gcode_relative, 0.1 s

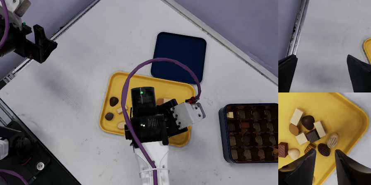R 365 18 81, 51 -19 -84, -44 -89 -7, 32. L 293 421 223, 84 17 -51, 20 -98 0, 86. Camera 247 -6 762, 19 20 -96, 68 -73 -2

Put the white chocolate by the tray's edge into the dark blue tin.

T1 G91 G1 X0.0 Y0.2 Z-0.3 A0.0 B0.0 C0.0 S31.6
T2 G91 G1 X0.0 Y0.0 Z0.0 A0.0 B0.0 C0.0 S86.4
